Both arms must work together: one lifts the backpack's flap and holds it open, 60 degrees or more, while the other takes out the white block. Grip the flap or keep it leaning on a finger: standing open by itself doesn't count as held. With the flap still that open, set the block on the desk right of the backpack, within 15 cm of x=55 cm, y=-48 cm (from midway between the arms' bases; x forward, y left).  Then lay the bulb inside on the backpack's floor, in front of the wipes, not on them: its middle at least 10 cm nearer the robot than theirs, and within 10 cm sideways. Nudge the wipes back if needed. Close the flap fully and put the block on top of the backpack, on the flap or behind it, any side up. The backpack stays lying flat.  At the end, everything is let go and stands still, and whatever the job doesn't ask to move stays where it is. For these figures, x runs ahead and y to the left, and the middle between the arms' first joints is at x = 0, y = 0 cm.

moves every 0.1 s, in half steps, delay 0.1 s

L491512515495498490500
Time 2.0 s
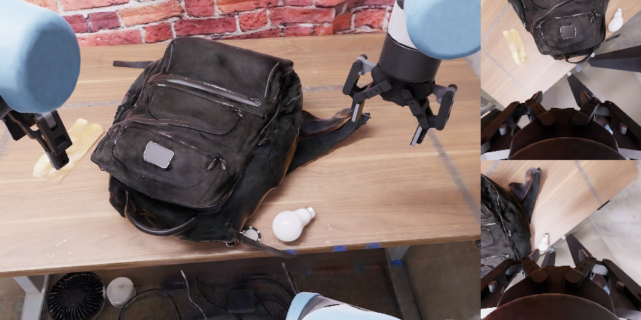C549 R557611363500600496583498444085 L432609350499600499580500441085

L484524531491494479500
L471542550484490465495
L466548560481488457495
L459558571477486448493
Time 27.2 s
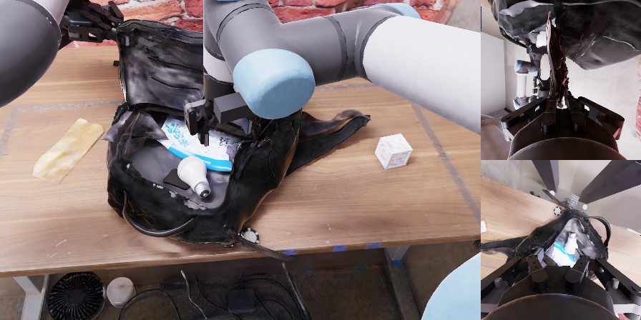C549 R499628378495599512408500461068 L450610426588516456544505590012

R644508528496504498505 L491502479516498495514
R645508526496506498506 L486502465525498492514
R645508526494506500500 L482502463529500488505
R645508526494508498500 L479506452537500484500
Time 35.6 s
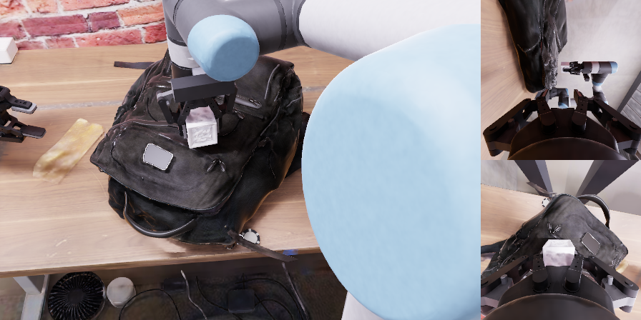C549 R484636389500600500403500474050 L408634394598508480508400498055

R500524500
R500522500
R500516500
R500512500
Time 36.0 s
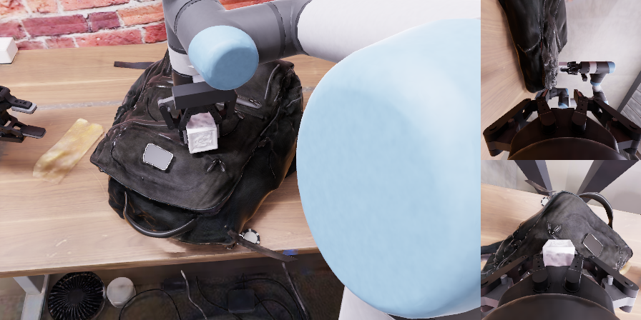C549 R484640389500600500403500474050 L408634394598508480508400498055

R500508500500500502527
R500508498500500502527
R500504500500500500527
R502502500500500500521
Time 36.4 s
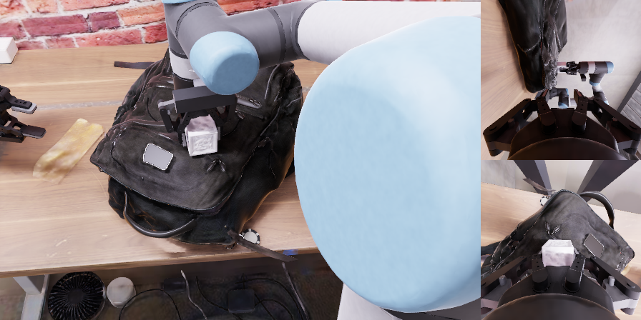C549 R484641389500600500403500474061 L408634394598508480508400498055

R502500500500500500510
hold
hold
hold
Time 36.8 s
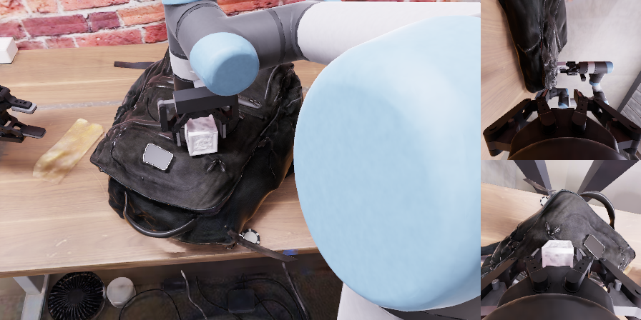C549 R484642389500600500403500474076 L408634394598508480508400498055

R500472502
R500446502
R504412498
R510398495
R531400486
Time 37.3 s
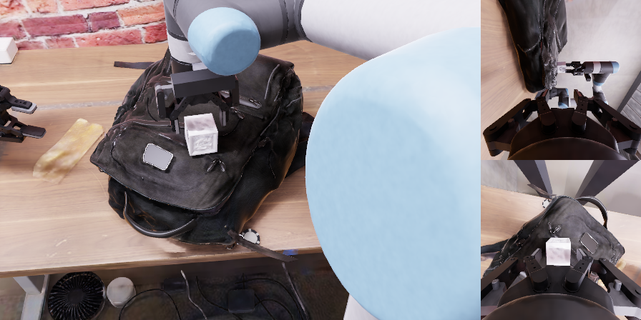C549 R484631388500600499403500474076 L408634394598508480508400498055

R550412477
R554434476
R548448477
R527474488
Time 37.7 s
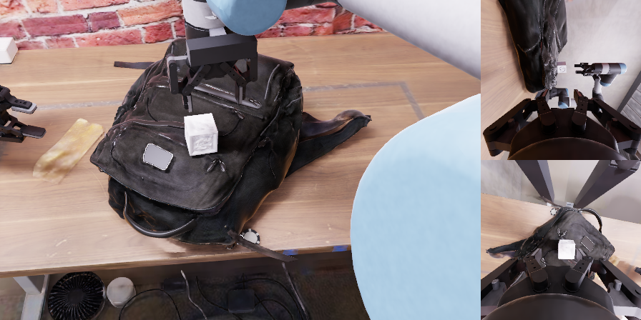C549 R492616385500600500403500474076 L408634394598508480508400498055

R512488495
hold
hold
hold
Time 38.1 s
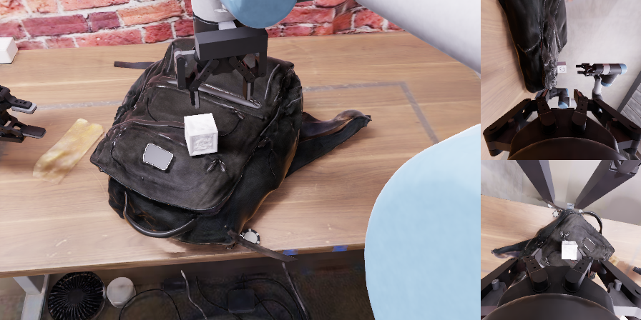C549 R494614383500600500403500474076 L408634394598508480508400498055

hold
hold
hold
hold
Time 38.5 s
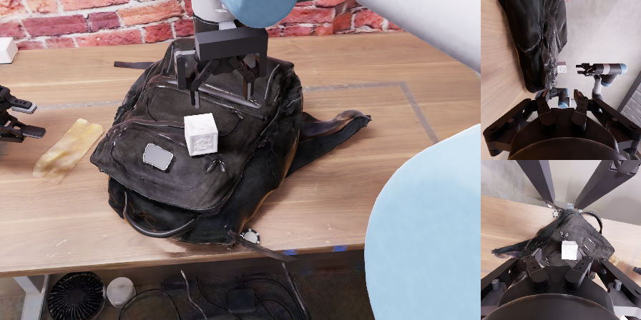C549 R494614383500600500403500474076 L408634394598508480508400498055

hold
hold
hold
hold
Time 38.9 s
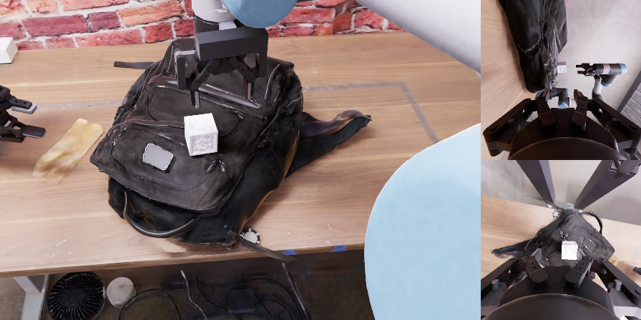C549 R495614383500600500403500474076 L408634394598508480508400498055

hold
hold
hold
hold
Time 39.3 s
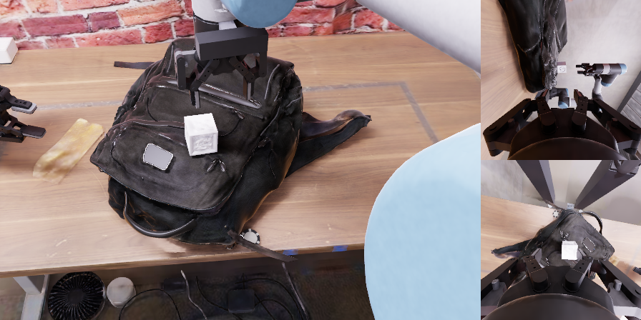C549 R495614383500600500403500474076 L408634394598508480508400498055

done
